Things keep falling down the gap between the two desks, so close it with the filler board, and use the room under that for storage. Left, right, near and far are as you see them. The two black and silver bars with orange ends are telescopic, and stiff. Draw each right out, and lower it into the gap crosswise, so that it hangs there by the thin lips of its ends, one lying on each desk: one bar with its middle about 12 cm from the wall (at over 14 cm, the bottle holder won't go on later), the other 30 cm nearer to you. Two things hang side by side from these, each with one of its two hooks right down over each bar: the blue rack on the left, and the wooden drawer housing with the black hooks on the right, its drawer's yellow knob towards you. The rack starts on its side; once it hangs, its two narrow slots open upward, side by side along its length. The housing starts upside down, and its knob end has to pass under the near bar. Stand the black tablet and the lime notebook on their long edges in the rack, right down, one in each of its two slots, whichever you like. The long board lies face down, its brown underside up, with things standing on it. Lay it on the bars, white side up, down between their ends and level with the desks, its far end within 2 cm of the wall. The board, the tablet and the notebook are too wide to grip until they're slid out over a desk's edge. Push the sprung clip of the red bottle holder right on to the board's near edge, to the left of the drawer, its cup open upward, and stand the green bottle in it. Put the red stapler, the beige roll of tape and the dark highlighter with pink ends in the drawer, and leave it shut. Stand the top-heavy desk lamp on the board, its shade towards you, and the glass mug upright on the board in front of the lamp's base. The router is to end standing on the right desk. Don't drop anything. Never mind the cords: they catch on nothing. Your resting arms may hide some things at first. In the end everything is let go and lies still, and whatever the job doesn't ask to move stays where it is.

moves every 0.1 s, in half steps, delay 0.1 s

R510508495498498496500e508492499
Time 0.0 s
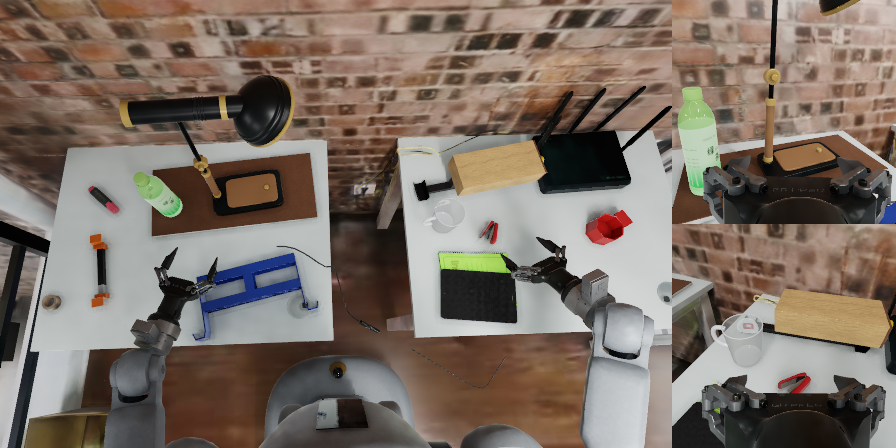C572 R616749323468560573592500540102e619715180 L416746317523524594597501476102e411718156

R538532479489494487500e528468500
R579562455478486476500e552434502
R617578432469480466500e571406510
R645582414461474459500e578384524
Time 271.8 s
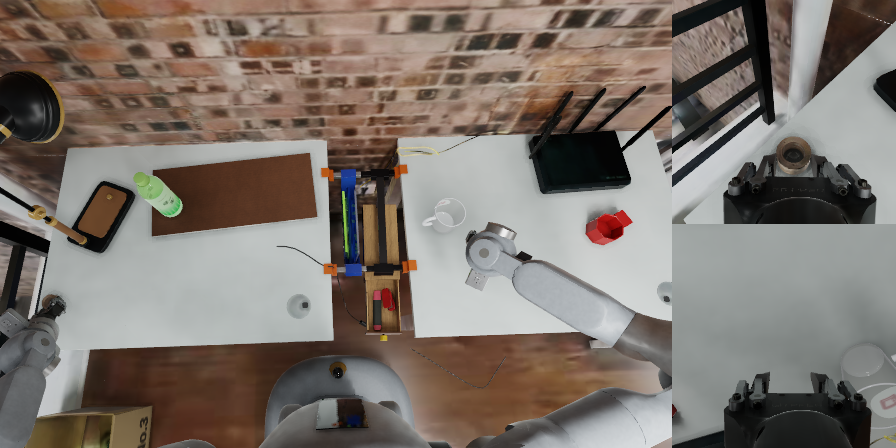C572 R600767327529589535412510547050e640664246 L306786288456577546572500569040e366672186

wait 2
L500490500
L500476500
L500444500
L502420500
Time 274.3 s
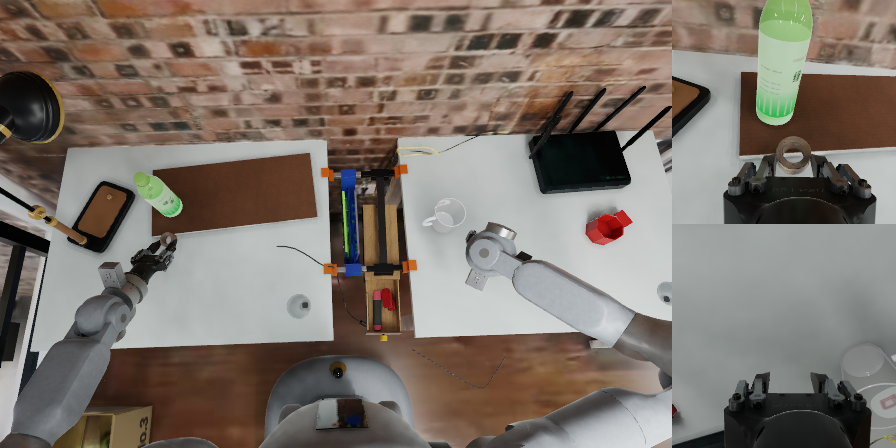C572 R600767327529589535412510547050e640664246 L391774331516563576599487490040e366683194

L659468505512544497490e496502530
L612476497508532499490e498500522
L568484496506520500490e499498514
L526492500504508500490e498498506
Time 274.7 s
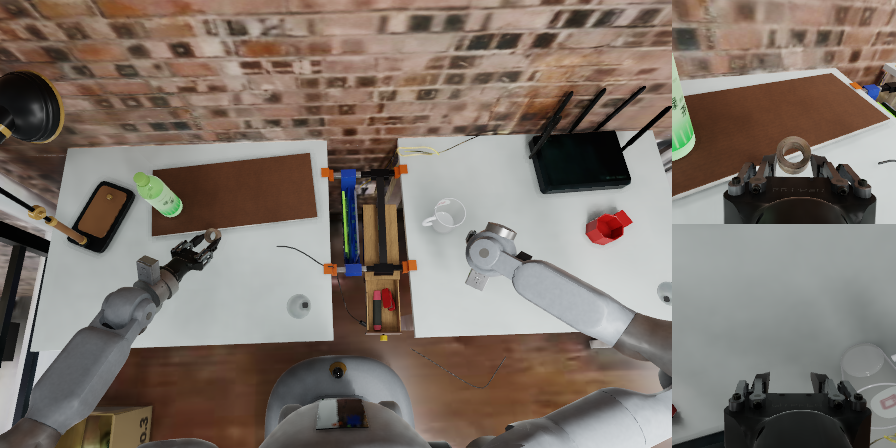C572 R600767327529589535412510547050e640664246 L419769332538557573592487463040e366684199

L506498500
hold
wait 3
L506502500500502498490e500504500
L528510496500506496490e506520502
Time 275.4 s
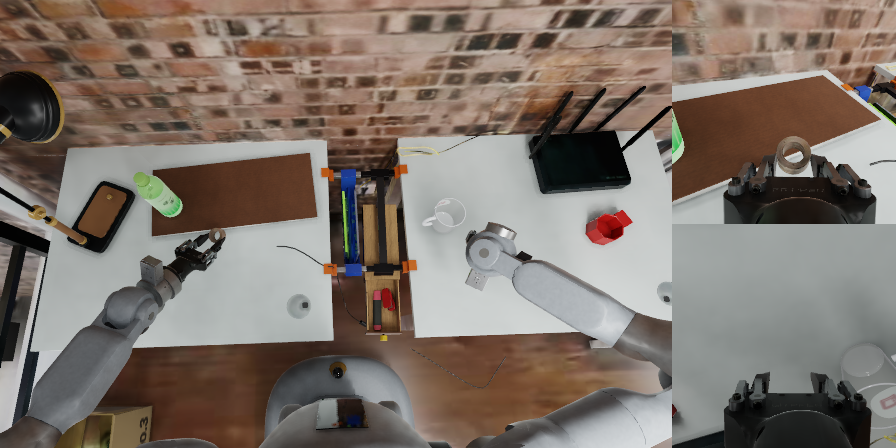C572 R600767327529589535412510547050e640664246 L421769332540557572591487460040e366685200

L556520493503514492490e514544501
L593530486503524488490e523566506
L629534481505530486490e532582517
L671530476507540483490e541592535
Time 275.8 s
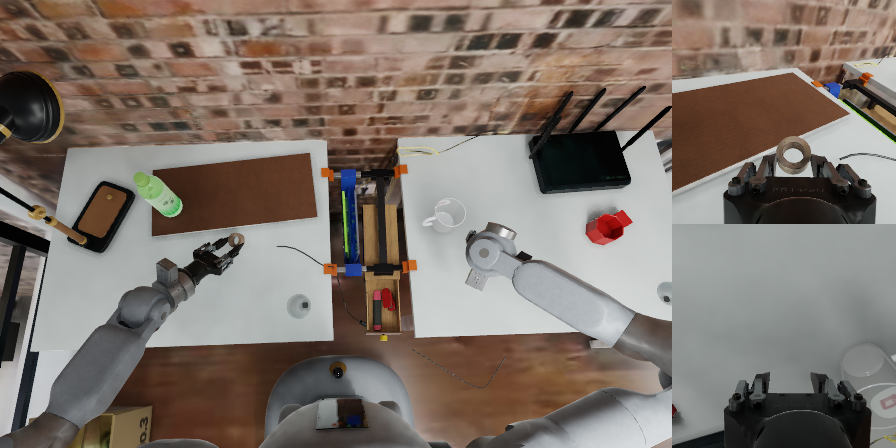C572 R600767327529589535412510547050e640664246 L437773329553552567583483447040e369694202

L714524464509552481490e553600556
L741512452511564483490e565600579
L759502433513572489490e574592600
L758494415518580495490e584576620
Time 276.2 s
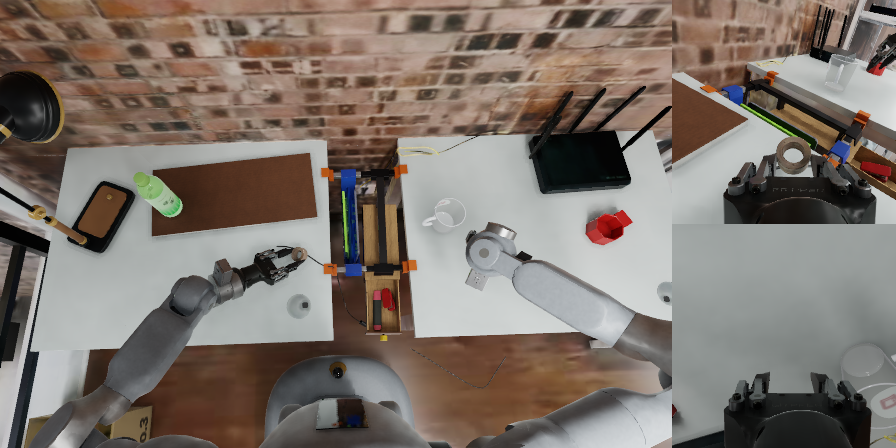C572 R600767327529589535412510547050e640664246 L484777319582541541552480417040e381713214

L742488392520588498490e591556635
L705496381525590508490e596534643
L659508379528588518490e598510643
L609520389528584524490e595488635
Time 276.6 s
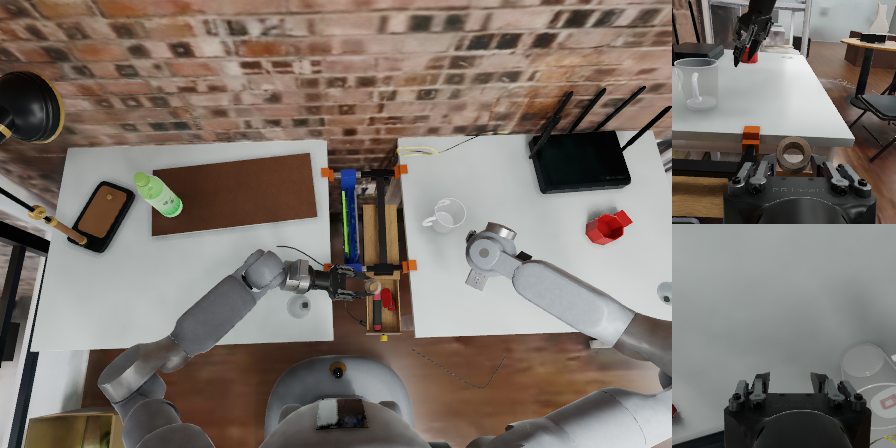C572 R600767327529589535412510547050e640664246 L531777295590541489490496401040e400724241

L563530415530576528490e588472623
L525538442531566530490e579462604
L503536466526552528490e567462583
L493528485520536522490e549466558
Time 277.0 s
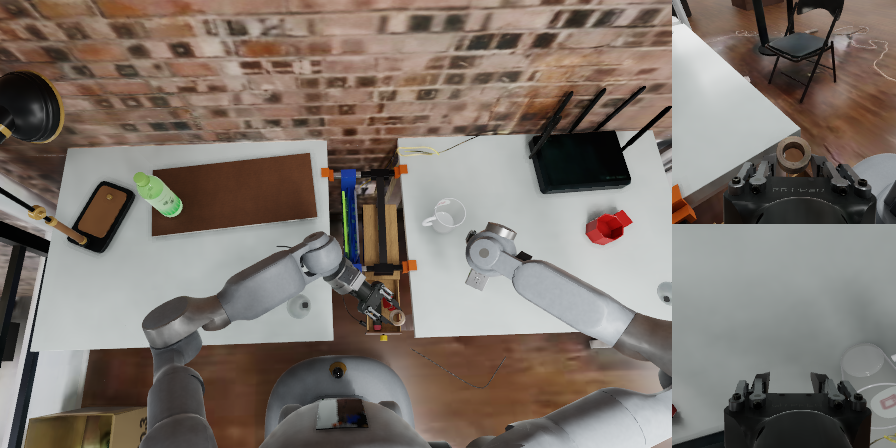C572 R600767327529589535412510547050e640664246 L543783278565563458440508420040e417719264

L490516497511520515490e529478534
L494506502505508508490e513490515
L498502504
hold
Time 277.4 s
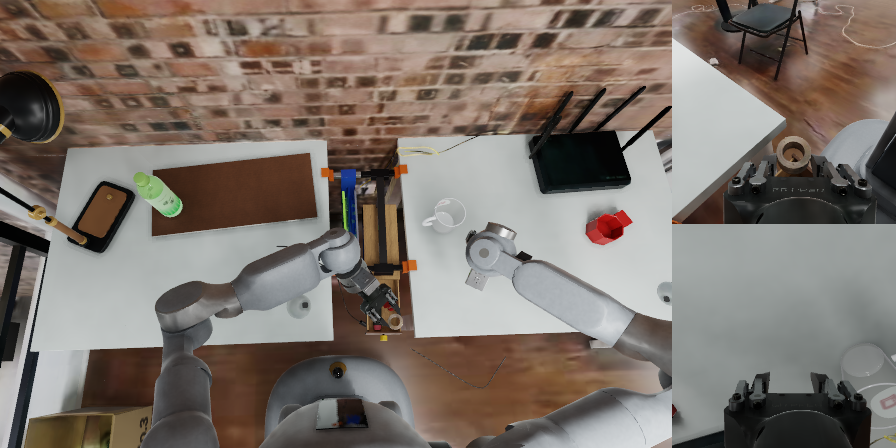C572 R600767327529589535412510547050e640664246 L541785276553572455429508430040e422715271

hold
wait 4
L498500504
L497502506
L496530504
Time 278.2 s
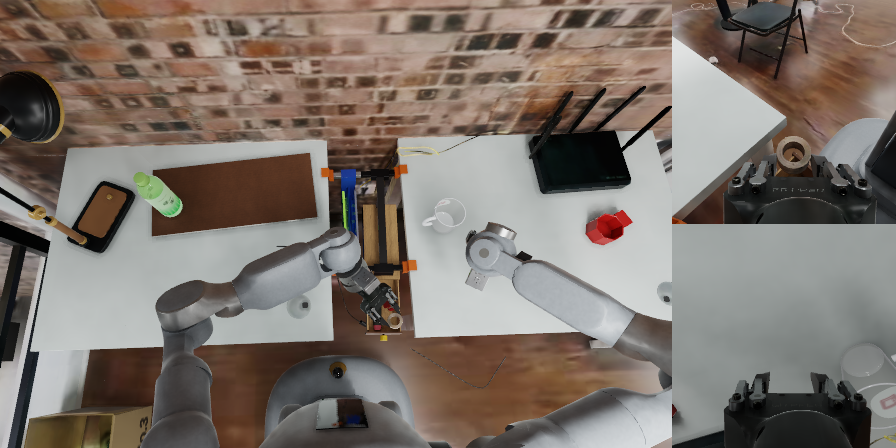C572 R600767327529589535412510547050e640664246 L541786277552572455429507430040e423715271

L498558502e510506499
L498566496e512506499
L498558498
L500548500
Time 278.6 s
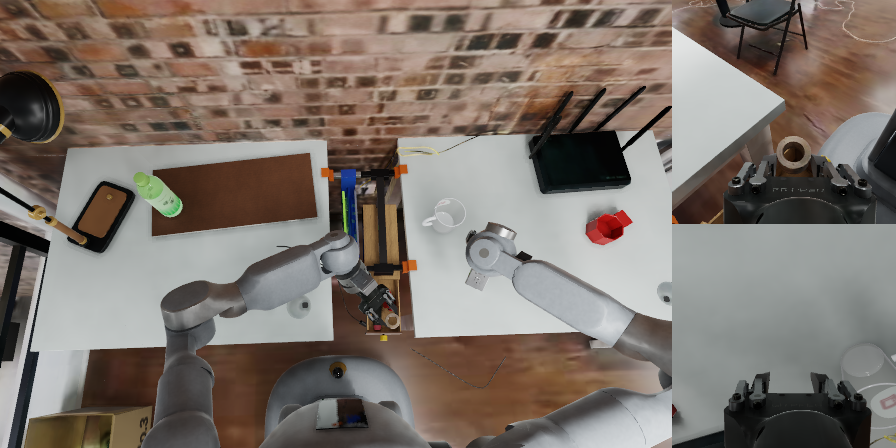C572 R600767327529589535412510547050e640664246 L541795278552572455429508430040e425716271

L498536498
L498530500
L502528500
L502526496
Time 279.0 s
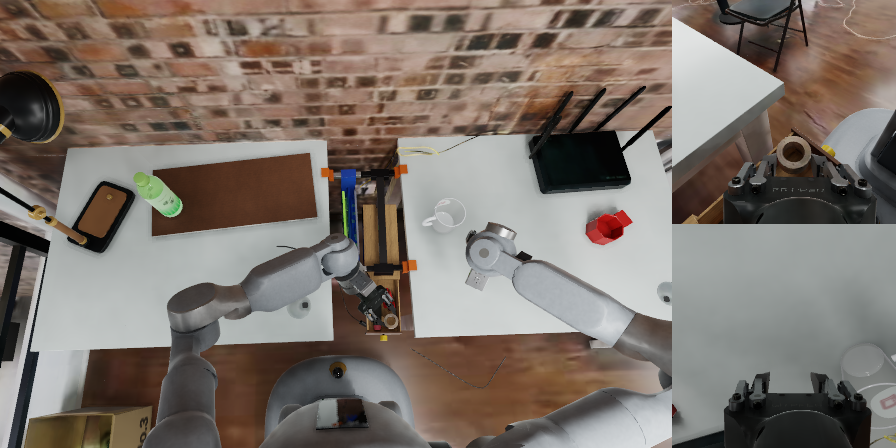C572 R600767327529589535412510547050e640664246 L541802278552572455429508430040e427718270

L500522498
L500518498
L500512498
L500510496
